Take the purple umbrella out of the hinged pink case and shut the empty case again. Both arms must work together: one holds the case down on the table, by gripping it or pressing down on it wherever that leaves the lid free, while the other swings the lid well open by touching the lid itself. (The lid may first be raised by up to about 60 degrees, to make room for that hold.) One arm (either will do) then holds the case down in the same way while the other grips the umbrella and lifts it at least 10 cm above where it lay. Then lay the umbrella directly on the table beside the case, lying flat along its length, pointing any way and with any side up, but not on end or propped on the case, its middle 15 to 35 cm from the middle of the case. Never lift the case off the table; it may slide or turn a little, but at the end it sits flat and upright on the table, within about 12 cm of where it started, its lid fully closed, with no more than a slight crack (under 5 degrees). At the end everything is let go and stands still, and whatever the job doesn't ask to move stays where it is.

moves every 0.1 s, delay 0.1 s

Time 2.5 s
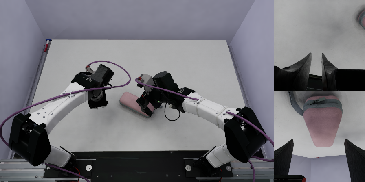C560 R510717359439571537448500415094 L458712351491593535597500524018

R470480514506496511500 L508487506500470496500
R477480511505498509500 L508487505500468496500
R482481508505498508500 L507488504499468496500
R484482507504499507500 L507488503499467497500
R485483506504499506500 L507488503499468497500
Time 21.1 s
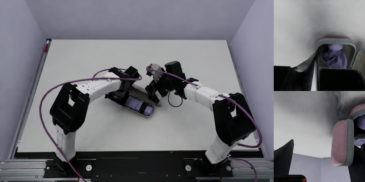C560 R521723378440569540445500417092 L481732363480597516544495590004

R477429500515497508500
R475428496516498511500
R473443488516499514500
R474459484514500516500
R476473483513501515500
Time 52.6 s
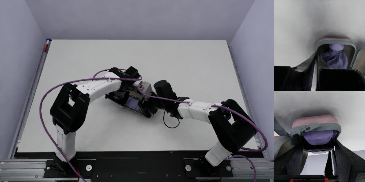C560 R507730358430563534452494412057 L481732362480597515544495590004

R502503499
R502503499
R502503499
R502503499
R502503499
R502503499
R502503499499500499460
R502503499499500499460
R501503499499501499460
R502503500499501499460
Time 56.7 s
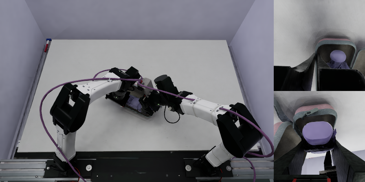C560 R509723357433568530452492413053 L482732362480597515544495590004

R491489509505500504490 L498500501
R491489510505500504490 L498500501
R491488510505500505490 L498500501
R490488510506500505490
R490488510506500505490
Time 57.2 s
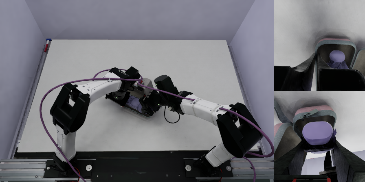C560 R509724357434569530452491413053 L481732362480597515544495590004

R490488510506499505490
R490488510506499505490
R490488510506499505490
R490488510506500505490
R490488510506500505490
R490488510506500505490
R493487509506500505490
R495485507506499505490
R501482504505500504490
R508479500505499504490
R516477494504499503490
R523479488502498502490
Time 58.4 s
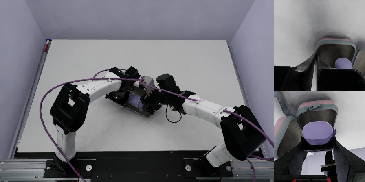C560 R510719358432566533451494413053 L481732362480597515544495590004

R528481482
R531485477497497500490
R529482476496497499490
R526476478495496499490
R519469485495496498490
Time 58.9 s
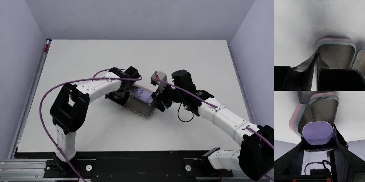C560 R521706356431562538449497414053 L481732363480597515544495590004

R513458494496496499490
R506461511497496500490
R504471521497495501490
R502490520495495500490
R501507525494495499490
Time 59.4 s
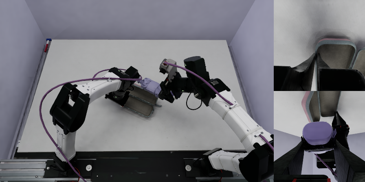C560 R527689359432562539449497414053 L481732363480597515544495590004

R498509531495495500490
R497505539497495501490
R496503533499496502490
R496504533499496502490
R496504533499495502490
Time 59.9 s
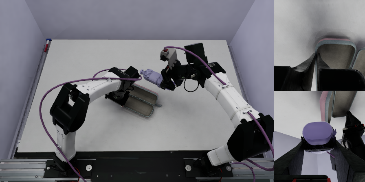C560 R529690372433565536449495414053 L481732363480597515544495590004

R495501542499495503490
R496504535499496503490
R497513531498496502490
R497518530497495502490
R495518532498495503490
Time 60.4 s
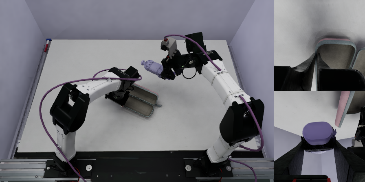C560 R530690386433565537449496414053 L481732363480597515544495590004

R496529532498496503490
R497538525498496503490
R494539523499496503490
R493543522500496504490
R493547521501496504490
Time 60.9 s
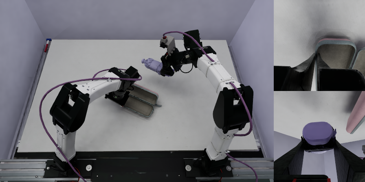C560 R531700397434566535449494414053 L481732363480597515544495590004

R494549518500496504490
R495553513500496503490
R494551510500496503490
R494545506500496503490
R493540504500496504490
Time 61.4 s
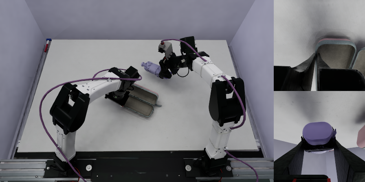C560 R532714402434566535450495414053 L481732363480597515544495590004

R494534502500496504490
R494531499500497504490
R494529498499497504490
R494524497499497503490
R494523497498497503490
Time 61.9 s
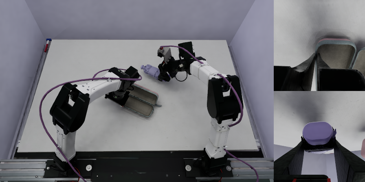C560 R531722404433565536450496414053 L481732363480597515544495590004

R494523495498497503490
R495525494497497503490
R495528493497497503490
R495527493496497503490
R495525493497497503490
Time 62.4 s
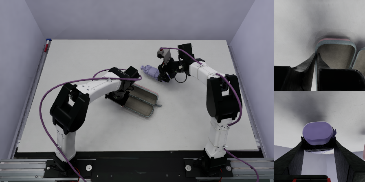C560 R531725405433565536450497413053 L481732363480597515544495590004

R495521493497497503490
R495518493497497503490
R495517493497497503490
R495517493497497503490
R495517493497497503490
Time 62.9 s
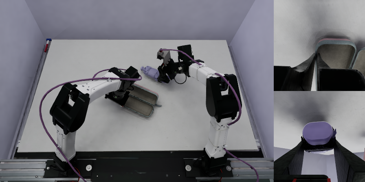C560 R531726405433565536450497413053 L481732363480597515544495590004

R495517493496497503490
R495518492496497503490
R495518492496497503490
R495517492496497503490
R495517492496497503490
R495517492496497503490
R495517492496497503490
R495517492496497503490
R496516492496497502490
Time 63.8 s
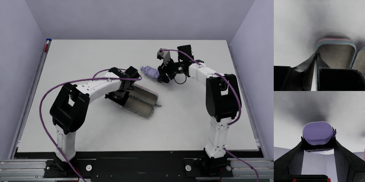C560 R531727405432564536451496413053 L481732363480597515544495590004

R497511494497498502490
R498504497
R498501498
R499501498
R499501498
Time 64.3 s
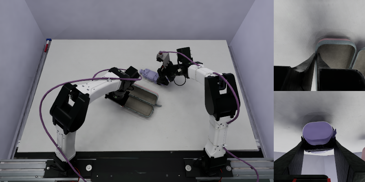C560 R530730403431564533452493412053 L481732363480597515544495590004

R499501498
R499501498
hold
hold
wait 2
R500501499499500500540
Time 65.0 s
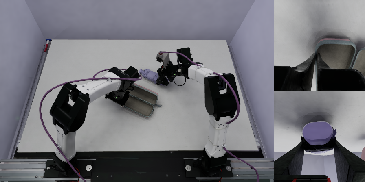C560 R530730403430563533452493412053 L481732363480597515544495590004

R500501499500500500540
R500500499500500500538
R502502499499501498505
R503504498498501498500
R503504497498501498500
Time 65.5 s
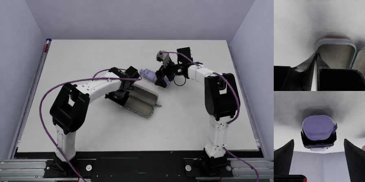C560 R529729404428562533454494412092 L481732363480597515544495590004

R503504497498501498500
R503499497498501497500
R504494498498501497500
R504480498498501497500
R504466498498502497500
R501454497500502497500
R499446495502502497500
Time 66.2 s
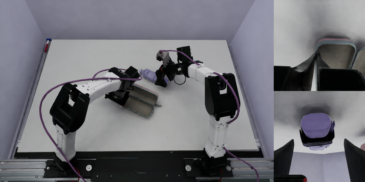C560 R529727403429563532454492412092 L481732363480597515544495590004

R490456486505503496500
R482470479507504495500
R475490470508506494500
R472505466508507494500
R478505472507508495500
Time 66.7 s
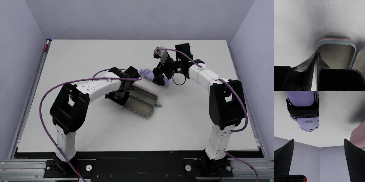C560 R523716396429561535455499411092 L481732363480597515544495590004

R485496481507509496500
R489485486507509497500
R490484481504508497500
R488487476502506498500
R489491474500506498500
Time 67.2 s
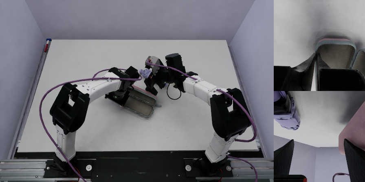C560 R515716386431560541453506412092 L481732363480597515544495590004

R493495477500506497500
R495496482500507497500
R499490490500506497500
R503485497500507498500
R503480499500506498500
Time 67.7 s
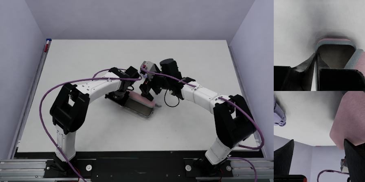C560 R510714378431560540453506412092 L481732363480597515544495590004

R501476498500506497500
R498477498501506497500
R496480497501505498500
R499486497501505498500
R502490499500506497500
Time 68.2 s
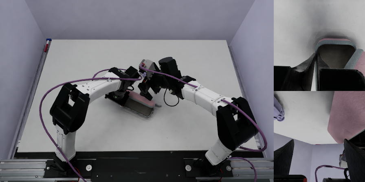C560 R509710377431560541453505412092 L481732363480597515544495590004

R504490501501506497500
R503490502501505497500
R503489502502505498500
R503489502502505498500
R503488503502505498500
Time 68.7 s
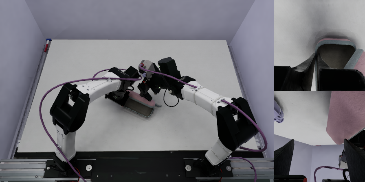C560 R509710376432561540452505412092 L481732363480597515544495590004

R503488503502505498500
R503489503502505498500
R503489503502505498500
R503489503502505498500
R503489503502505498500
R502489502502505498500
R502489502502504498500
R501491502501503499500
R502495502
R502497502
